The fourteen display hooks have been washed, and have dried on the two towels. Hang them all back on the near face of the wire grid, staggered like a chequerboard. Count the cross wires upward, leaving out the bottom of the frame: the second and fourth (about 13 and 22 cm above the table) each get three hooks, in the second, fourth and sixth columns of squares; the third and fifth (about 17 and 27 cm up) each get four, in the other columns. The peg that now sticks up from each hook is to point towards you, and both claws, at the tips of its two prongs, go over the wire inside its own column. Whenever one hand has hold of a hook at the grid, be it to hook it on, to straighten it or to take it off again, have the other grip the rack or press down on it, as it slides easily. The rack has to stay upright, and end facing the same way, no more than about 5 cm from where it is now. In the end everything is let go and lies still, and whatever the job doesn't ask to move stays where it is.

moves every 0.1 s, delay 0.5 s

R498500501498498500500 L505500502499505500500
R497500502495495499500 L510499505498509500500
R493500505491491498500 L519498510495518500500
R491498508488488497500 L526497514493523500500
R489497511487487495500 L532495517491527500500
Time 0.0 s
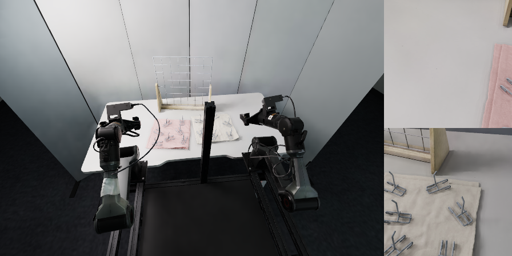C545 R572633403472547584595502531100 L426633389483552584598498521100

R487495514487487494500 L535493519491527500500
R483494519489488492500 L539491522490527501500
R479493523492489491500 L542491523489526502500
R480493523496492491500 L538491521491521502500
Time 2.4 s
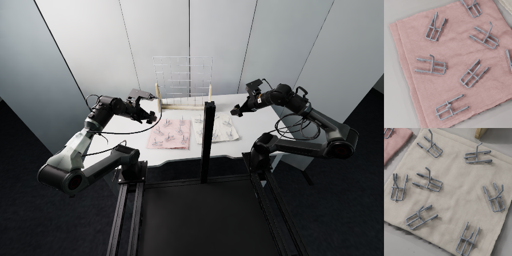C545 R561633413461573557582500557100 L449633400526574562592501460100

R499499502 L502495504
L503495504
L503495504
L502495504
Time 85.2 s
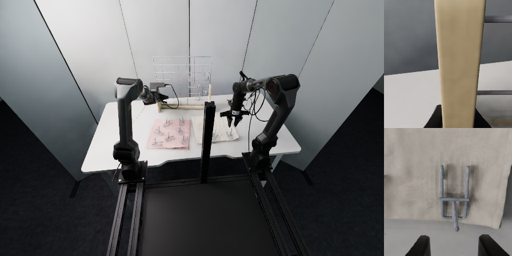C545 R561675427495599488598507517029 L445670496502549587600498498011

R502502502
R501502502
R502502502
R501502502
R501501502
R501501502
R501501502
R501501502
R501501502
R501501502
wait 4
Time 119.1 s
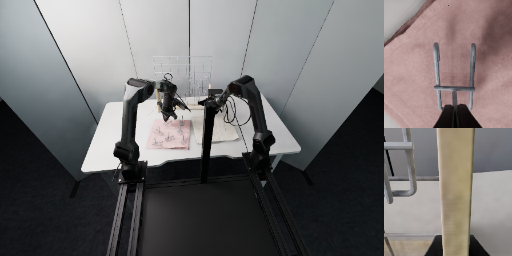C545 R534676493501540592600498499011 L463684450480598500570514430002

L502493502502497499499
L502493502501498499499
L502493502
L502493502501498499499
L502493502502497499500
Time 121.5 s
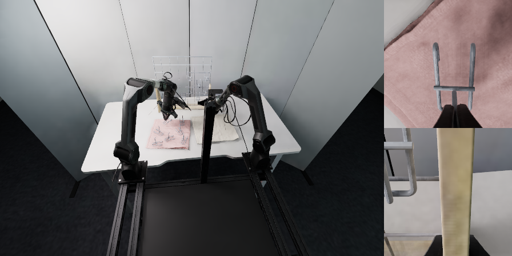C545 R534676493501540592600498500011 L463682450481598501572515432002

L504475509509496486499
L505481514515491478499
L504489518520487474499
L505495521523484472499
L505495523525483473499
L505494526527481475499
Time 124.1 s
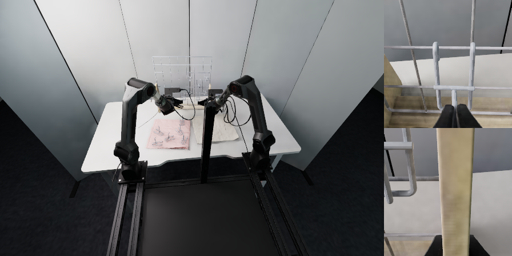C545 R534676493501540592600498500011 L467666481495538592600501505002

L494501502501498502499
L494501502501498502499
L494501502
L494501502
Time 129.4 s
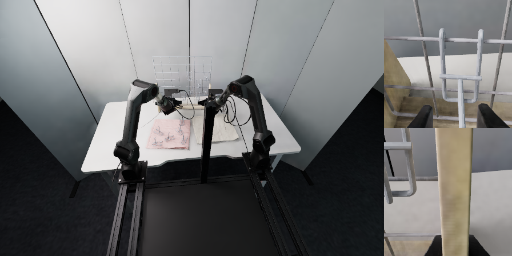C545 R534676493501540591600499499011 L463673488489540591599503511030

L502489489503501501500
L503486477503501500500
L505479469504502498500
L513479467498506489500
L518482468492509480500
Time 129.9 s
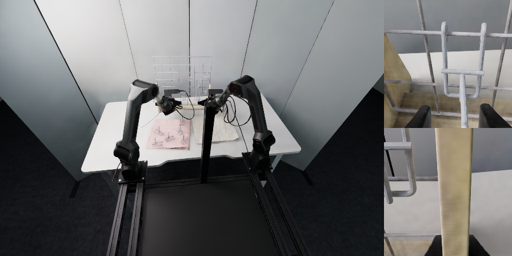C545 R534676493501540591600499499011 L463674487489541590599503511030

L524487475485512475500
L527493480480513475500
L527496482475512479500
L528497481471512483500
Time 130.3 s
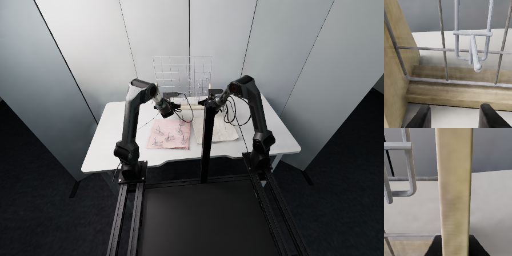C545 R534676493501540591600499499011 L462674477490545588599500512030

L530494484473512489500
L521492489480509496500
L517493488478507502500
L516496486476506511500
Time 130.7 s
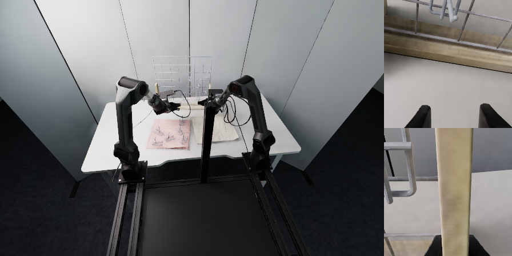C545 R534676493501540591600499499011 L468675468514565574596472507030

L519499483473506517500
L517502483476503523500
L514502484481502526500
L510500489488501525500
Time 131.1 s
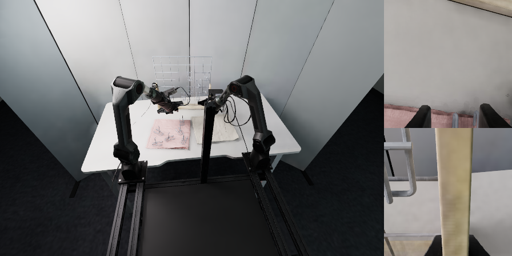C545 R534676493501540591600499499011 L476676462527583549593464510030

L507498493493501523500
L504496497497500518500
L503495500500500514500
L502493503502501509500
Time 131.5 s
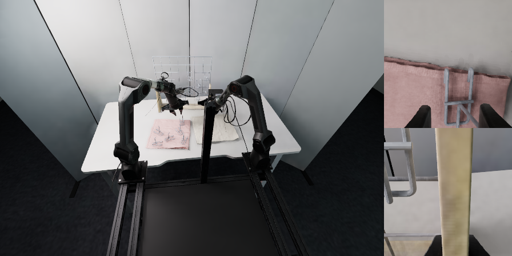C545 R534676493501540591600499499011 L482678456510598520598487515030

L501492505503502505500
L501492507504502502500
L501492508504503501500
L501493508504503501500
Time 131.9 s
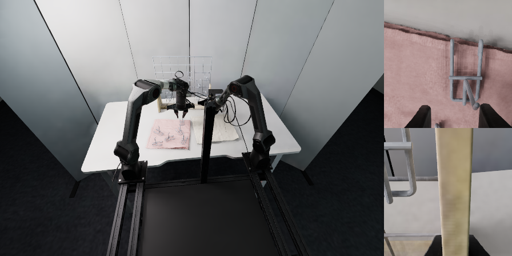C545 R534676493501540591600499499011 L485680453490599510598508516030

L501493508504503502500
L501492508504503501500
L501492507504503501500
L501492507504503501500
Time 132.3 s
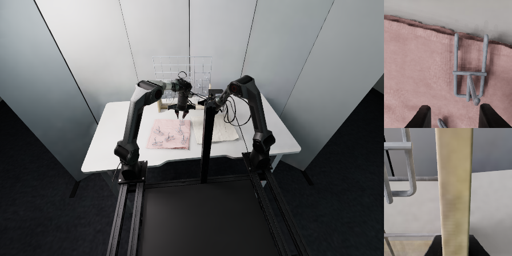C545 R534676493501540591600499499011 L485680452487599509598512517030

L501492507504503501500
L501492507504503501500
L501492507504503501500
L502493507504503501500
L502494505503502501500
L502495504
L502496502
L501497502
L501497501
L501497501
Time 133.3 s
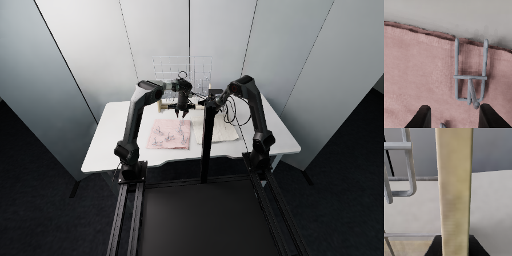C545 R534676493501540591600499499011 L485679454485598511598513515030

L501497501
L501498501
L501498501
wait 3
L503503501496501493500
L505508503491502486500
L506517503491503484500
L505525504492501486500
L505522503496501491500
L503521501497500495500
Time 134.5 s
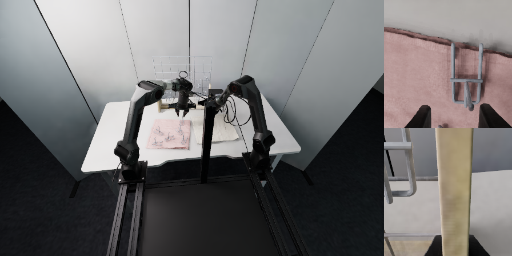C545 R534676493501540591600499499011 L485678454486598512598512514030

L503519500498500497500
L502514500
L501509499
L501506499499499499471
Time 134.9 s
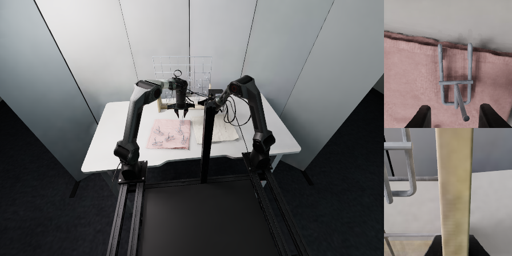C545 R534676493501540591600499499011 L486683455500600503599500511030

L501506499500499499471
L500506499500499499485
L500506499
L499506499
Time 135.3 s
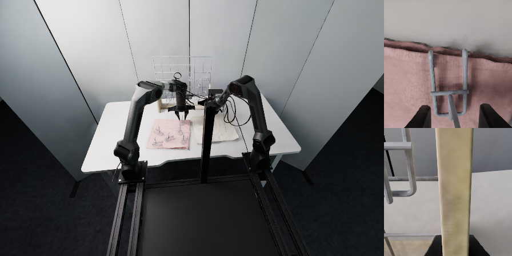C545 R534676493501540591600499499011 L487686455501600502599499511030

L499506499
L499495499
L499483499
L499485499
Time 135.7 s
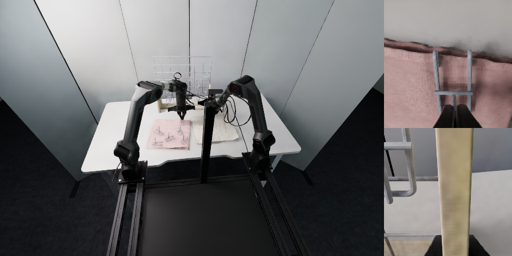C545 R534676493501540591600499499011 L487686455501600503599499511002

L500488500
L500494501
L500496501
L500497501
L500497501
L500497501
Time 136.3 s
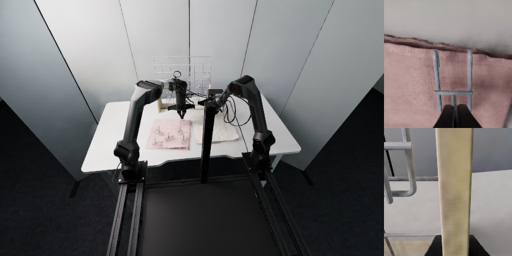C545 R534676493501540591600499499011 L487683455501600503599499511002

L500497501
L500497501
L501497500
L501498500
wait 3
L502493501500499498499
L502486503501499498499
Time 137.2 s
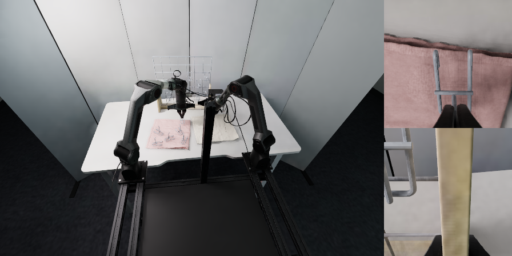C545 R534676493501540591600499499011 L487682455501600503599499511002

L502476508506501492499
L501469512510502487499
L496471516518502481499
L493477520525502477499
L491481523531501479499
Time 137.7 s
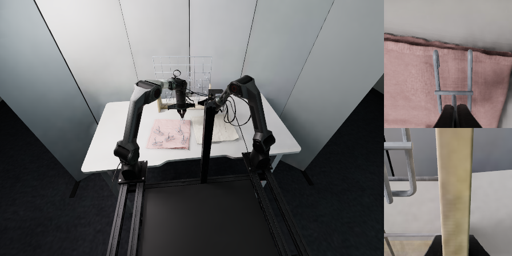C545 R534676493501540591600499499011 L488680455502600503599497511002

L491481526536499482499
L490479527539497489499
L488478528541495494499
L486477527541493502499
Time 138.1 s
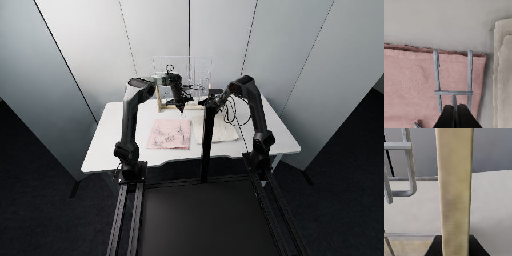C545 R534676493501540591600499499011 L486670458521596518597478508002

L485477526541491508499
L486476523538489515499
L486476522535487520499
L485480521530486522499
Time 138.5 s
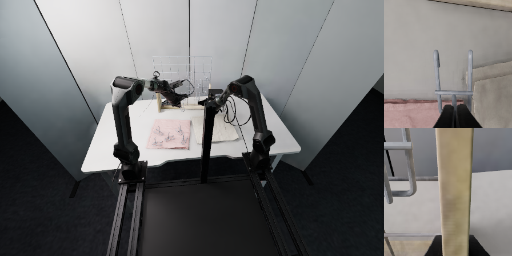C545 R534676493501540591600499499011 L483665465535578552592461497002

L485487520524485522499
L486493520518486520499
L489493521515488518499
L492494521510491512499
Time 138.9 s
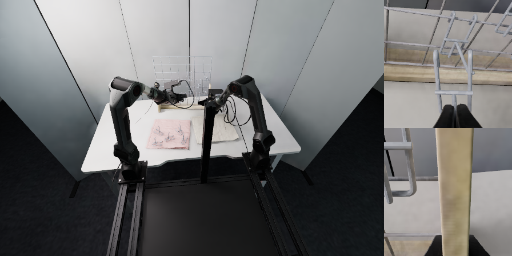C545 R534676493501540591600499499011 L480656473522551583596474491002

L495497519506495507499
L498499512503498503499
L498501506502499502499
L497502503
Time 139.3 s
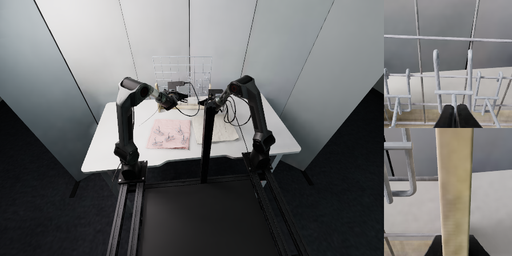C545 R534676493501540591600499499011 L476653479500533594600497501002

L497502503
L497502503
L497502503
L497502503
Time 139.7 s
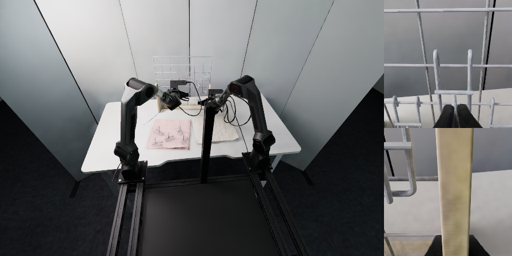C545 R534676493501540591600499499011 L477651483496529596600501504002

L498502503
L499501502
L499499502
L499499502
L499499502
L499499502
L499499502
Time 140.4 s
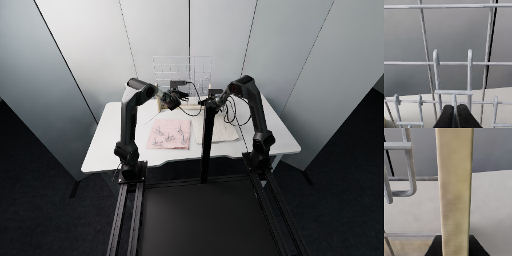C545 R534676493501540591600499499011 L476652483495530595600501504002

hold
hold
hold
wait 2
L503501504
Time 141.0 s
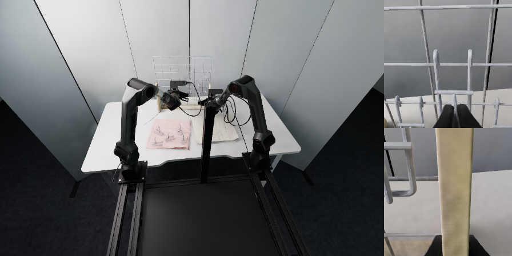C545 R534676493501540591600499499011 L476652484495529596600502505002

L505502509501500501499
L504503510
L502504509
L501503507
L500502505
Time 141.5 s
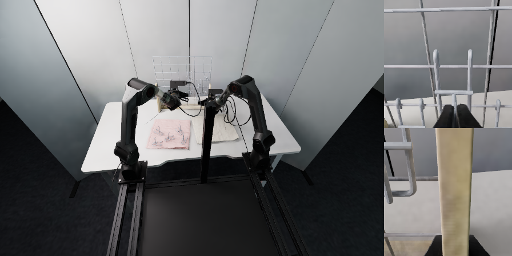C545 R534676493501540591600499499011 L476652484495528596600502505002

L501503505
L501504505500500501499
L501508503499500502499
L501511501498500502499
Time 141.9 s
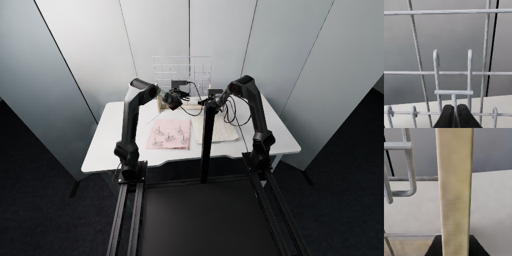C545 R534676493501540591600499499011 L477653487494527596600502505002

L501511500497500502499
L501512499497500502499
L501512498497500502499
L500514498496500501499
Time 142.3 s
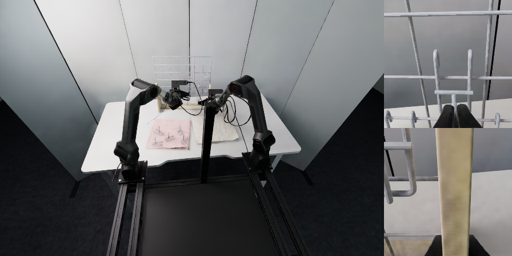C545 R534676493501540591600499499011 L477654489494526596600503506002

L500509497497500501499
L500502496498501500499
L500501496
L500502496
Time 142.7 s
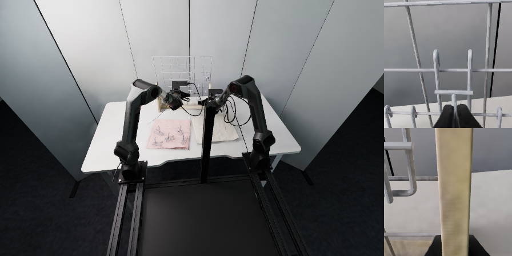C545 R534676493501540591600499499011 L477656489493527596600505506002

L500502496
L500502496
L501502497
L501502498
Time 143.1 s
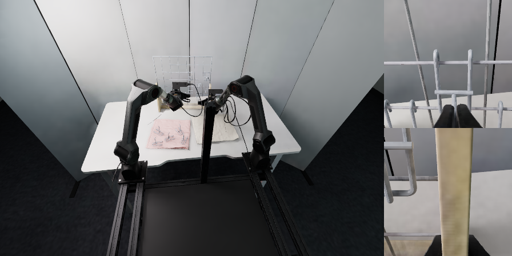C545 R534676493501540591600499499011 L477657489493528596600505506002

L501502498
L501502498
L501502498
L501502498
L501502498
L500502499
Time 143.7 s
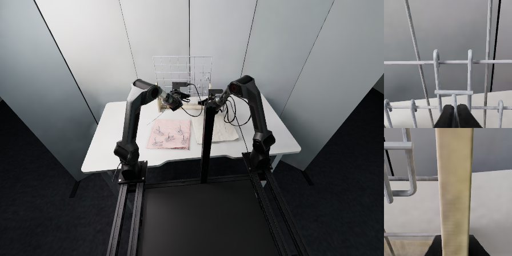C545 R534676493501540591600499499011 L477657488494529596600505505002

L500502499
L500502499
L500502499
L500502500
L500502500500499500529
L500502500500499500529
L499502500500499500520
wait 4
L500499493
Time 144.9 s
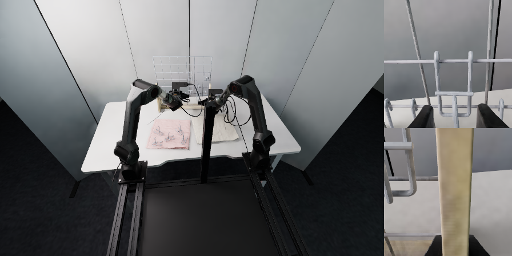C545 R534676493501540591600499499011 L477657488493529596600505505030

L500498486
L500495473500500499500
L499490464500500498500
L494493459495502487500
L489499458489504477500
L488507463482504469500
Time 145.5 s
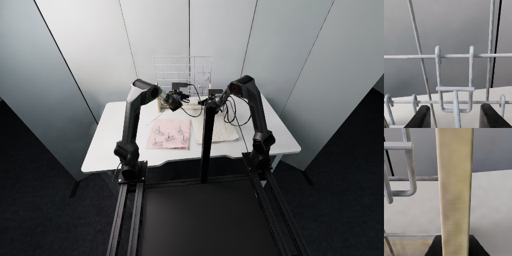C545 R534676493501540591600499499011 L477658486493530595600506505031

L488511469478503466500
L488514471475500467500
L487515470473498469500
L487517469471495472500
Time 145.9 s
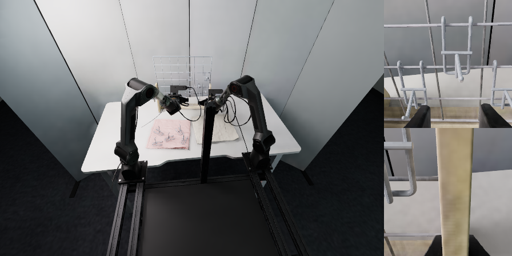C545 R534676493501540591600499499011 L475657473498536593600496504031

L486517468469493475500
L487516469470491480500
L490511477477493487500
L488510477476490489500
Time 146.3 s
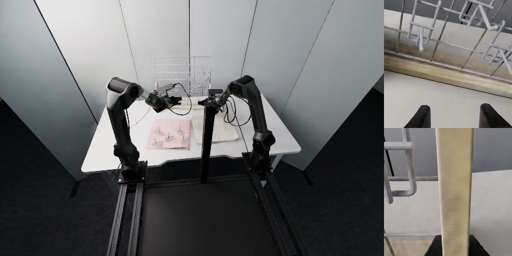C545 R534676493501540591600499499011 L469661463515557581591460510031

L485509476472487493500
L483511473467484494500
L481512471465482500500
L479514470464482504500
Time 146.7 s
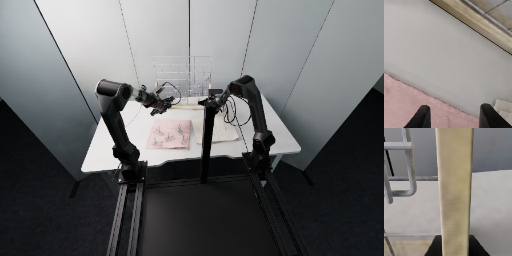C545 R534676493501540591600499499011 L465667453525575561577446535031

L480515471467483509500
L480514473470485512500
L483511479476488513500
L486509482480490513500
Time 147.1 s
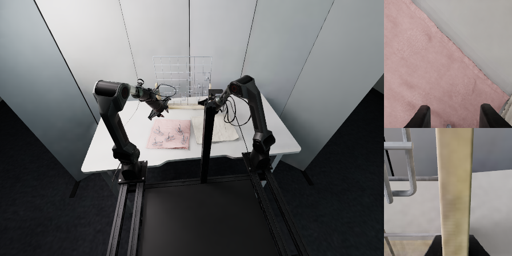C545 R534676493501540591600499499011 L461670445524590537565457563031

L490507487485493511500
L492505490488495509500
L494503494492497506500
L496502497496499504500
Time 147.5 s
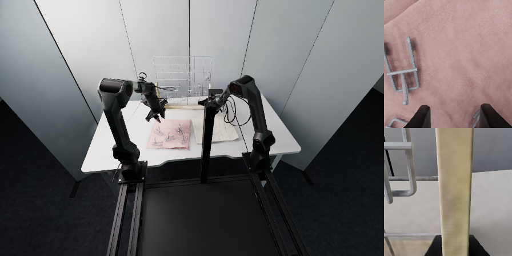C545 R534676493501540591600499499011 L455674436510599508554488583031

L497501499498500503500
L498501500
L498501500
L498501500
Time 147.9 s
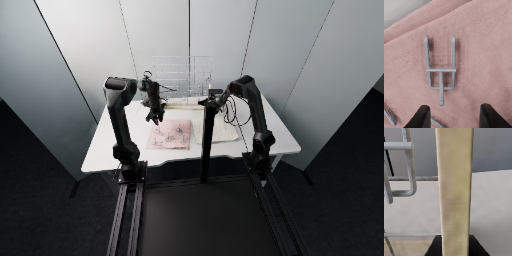C545 R534676493501540591600499499011 L453676433501600496549503587031

L498500500
L498500500
hold
hold
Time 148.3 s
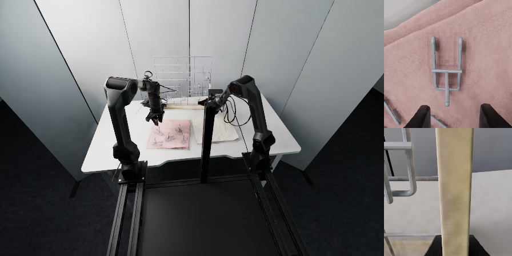C545 R534676493501540591600499499011 L453676433500600495548504587031

hold
hold
hold
hold
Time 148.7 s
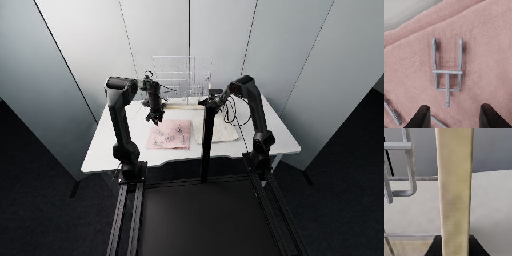C545 R534676493501540591600499499011 L452676433500600495548505587031

hold
L501511497
L502521493500501501500
L501528493
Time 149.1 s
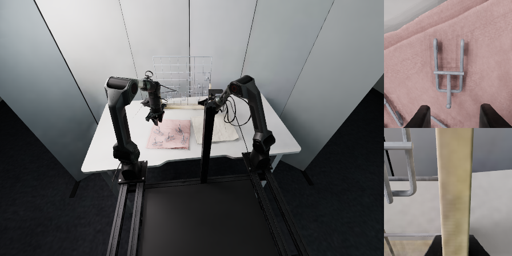C545 R534676493501540591600499499011 L452676433499600494549506587031

L501530496
L500520499
L500516500
L500514500
L500511500
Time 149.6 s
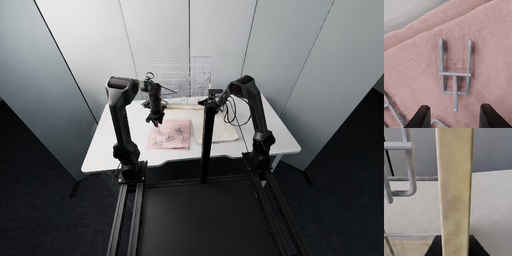C545 R534676493501540591600499499011 L452680431497600492549508587031

L500506499
L500502499501500500470
L500502499501500500470
L500502499501500500484
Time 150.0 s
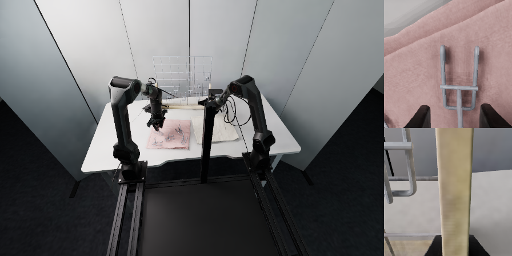C545 R534676493501540591600499499011 L452686430497600492549508587031

L500502499
hold
L499502499
L499491500
